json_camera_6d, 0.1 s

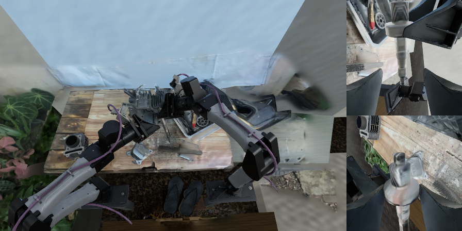R -45 0 810, -80 10 59, 59 4 80, 48. L -83 57 769, 69 -44 58, 45 -37 -82, 59. Camera 925, 0 -51 -86
{"right": {"position": [-0.045, 0.000, 0.810], "rotation": [-0.056, -0.994, 0.094, 0.595, 0.043, 0.803], "gripper": 0.048}, "left": {"position": [-0.083, 0.057, 0.769], "rotation": [-0.572, -0.818, 0.054, 0.448, -0.367, -0.815], "gripper": 0.059}}

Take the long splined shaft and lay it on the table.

{"right": {"position": [-0.045, -0.010, 0.784], "rotation": [-0.041, -0.998, 0.049, 0.549, 0.018, 0.835], "gripper": 0.033}, "left": {"position": [-0.075, 0.046, 0.761], "rotation": [-0.587, -0.808, 0.049, 0.428, -0.361, -0.829], "gripper": 0.058}}
